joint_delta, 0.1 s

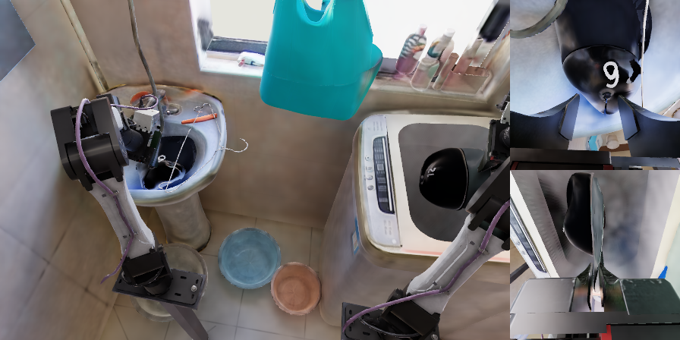R joints -30 117 114 -71 -12 -23, 377 -460 651, 34 5 -94, -7 -99 -8, 9. L joints 32 110 66 -25 20 38, 349 448 497, 47 -10 -88, -17 -99 2, 66. Camera -200 -7 1288, 58 12 -80, 19 -98 0

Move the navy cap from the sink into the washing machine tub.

R508483431573519488491 L492526510481514504499
